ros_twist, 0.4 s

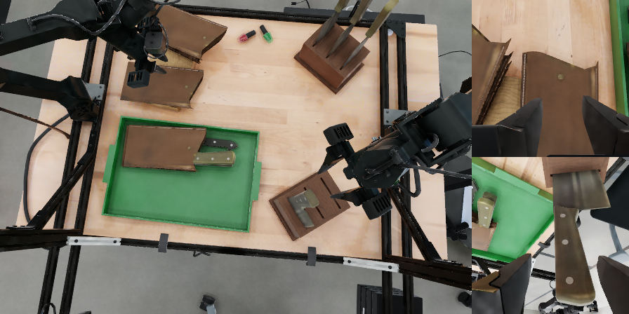R -199 -184 305, -27 45 -85, -87 -48 2, 47. L 96 215 165, -1 -49 -87, -100 2 0, 28. Camera -298 0 967, 20 1 -98, 8 -100 1

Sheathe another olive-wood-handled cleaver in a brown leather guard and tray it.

right_twist: {linear: {x: -0.010, y: -0.003, z: 0.005}, angular: {x: 0.00, y: 0.00, z: 0.05}}
right_gripper: {position: 0.048}
left_twist: {linear: {x: 0.000, y: 0.000, z: 0.000}, angular: {x: 0.00, y: 0.00, z: 0.00}}
left_gripper: {position: 0.028}
